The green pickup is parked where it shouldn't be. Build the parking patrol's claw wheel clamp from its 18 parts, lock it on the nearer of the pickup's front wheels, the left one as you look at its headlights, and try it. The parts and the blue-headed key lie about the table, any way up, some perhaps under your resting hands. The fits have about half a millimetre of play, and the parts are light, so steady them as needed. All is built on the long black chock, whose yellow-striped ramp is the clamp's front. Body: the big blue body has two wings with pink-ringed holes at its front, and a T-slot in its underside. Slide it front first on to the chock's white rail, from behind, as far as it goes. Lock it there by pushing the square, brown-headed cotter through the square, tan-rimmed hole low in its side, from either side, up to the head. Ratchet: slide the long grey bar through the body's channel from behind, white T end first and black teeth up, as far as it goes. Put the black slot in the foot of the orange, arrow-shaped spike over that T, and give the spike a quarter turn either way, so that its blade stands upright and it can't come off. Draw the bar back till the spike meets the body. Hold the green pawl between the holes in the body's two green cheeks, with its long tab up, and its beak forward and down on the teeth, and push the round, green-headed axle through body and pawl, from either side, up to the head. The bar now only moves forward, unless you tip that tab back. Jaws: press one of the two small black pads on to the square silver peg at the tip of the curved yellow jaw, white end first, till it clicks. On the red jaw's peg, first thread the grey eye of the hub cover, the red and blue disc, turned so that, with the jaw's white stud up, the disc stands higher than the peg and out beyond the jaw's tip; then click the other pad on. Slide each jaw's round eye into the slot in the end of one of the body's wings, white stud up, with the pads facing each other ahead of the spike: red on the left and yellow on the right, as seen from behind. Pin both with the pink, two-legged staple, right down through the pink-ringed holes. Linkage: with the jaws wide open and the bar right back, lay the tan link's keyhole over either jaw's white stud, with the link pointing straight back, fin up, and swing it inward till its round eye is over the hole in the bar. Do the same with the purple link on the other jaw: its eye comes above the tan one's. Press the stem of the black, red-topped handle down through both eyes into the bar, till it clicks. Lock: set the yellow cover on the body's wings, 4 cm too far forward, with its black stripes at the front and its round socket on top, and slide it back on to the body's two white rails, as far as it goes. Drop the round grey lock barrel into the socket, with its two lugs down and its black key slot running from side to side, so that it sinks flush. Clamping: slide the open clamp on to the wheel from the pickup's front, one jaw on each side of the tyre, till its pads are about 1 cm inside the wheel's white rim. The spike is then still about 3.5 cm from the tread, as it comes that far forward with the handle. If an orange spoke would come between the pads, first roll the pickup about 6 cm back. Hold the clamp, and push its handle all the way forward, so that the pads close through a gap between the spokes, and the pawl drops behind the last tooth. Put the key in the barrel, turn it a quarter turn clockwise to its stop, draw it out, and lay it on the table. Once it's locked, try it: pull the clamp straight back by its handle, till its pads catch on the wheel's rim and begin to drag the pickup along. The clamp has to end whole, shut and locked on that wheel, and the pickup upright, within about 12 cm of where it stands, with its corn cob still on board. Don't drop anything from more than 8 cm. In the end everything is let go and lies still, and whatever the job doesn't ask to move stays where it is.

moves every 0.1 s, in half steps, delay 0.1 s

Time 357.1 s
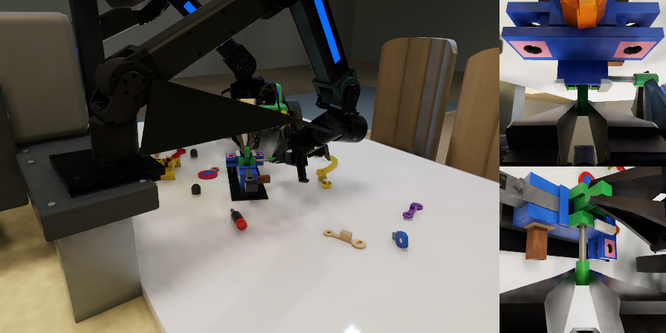C522 R514581461443561555491429570013 L499575455509561421599501512011

hold
R496500499
R490500500
R494500501
R499500502
hold
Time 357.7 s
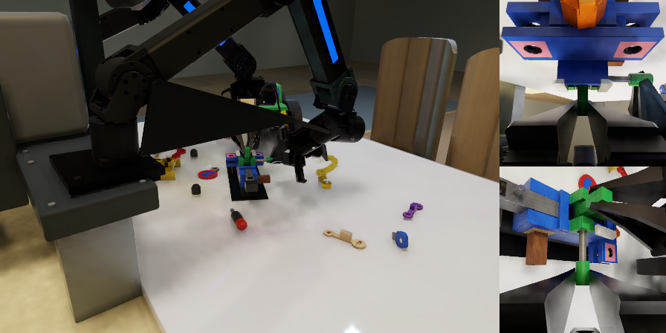C522 R512581460443561555491429570013 L499575455509561421599501512011

hold
R497498500501498498490
R494500501503496500490
R494500501
hold
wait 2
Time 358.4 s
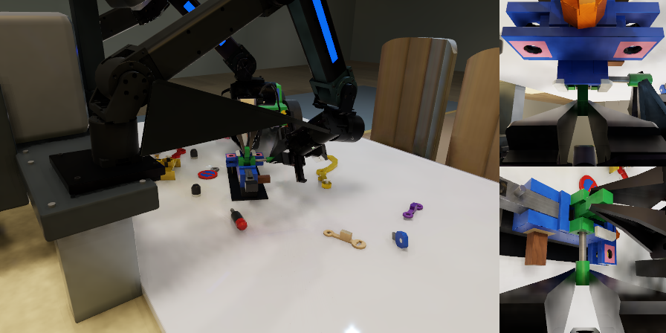C522 R512581461443561555489428569012 L499575455509561421599501512011

R493500499
R488500498
R490500500
hold
hold
hold
